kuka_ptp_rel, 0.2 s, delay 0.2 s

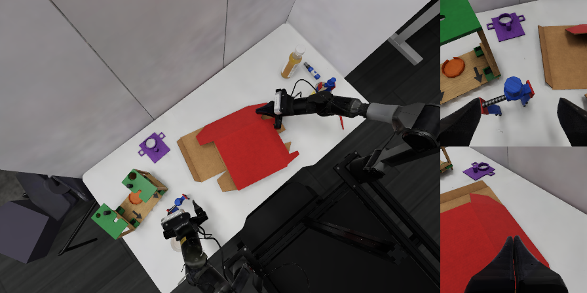R joints 16 100 -55 -84 -25 63, 414 -101 172, 58 62 -53, 73 -69 0, 0. L joints 17 70 -34 -47 27 69, 306 337 167, 65 -13 -75, -22 -97 -3, 84. Camera 280 197 948, 15 -13 -98, -62 -78 1

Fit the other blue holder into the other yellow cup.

L: PTP_REL {A1 -2.51, A2 -0.74, A3 2.27, A4 -0.25, A5 -4.93, A6 -3.64}
L: GRIP(96.5)
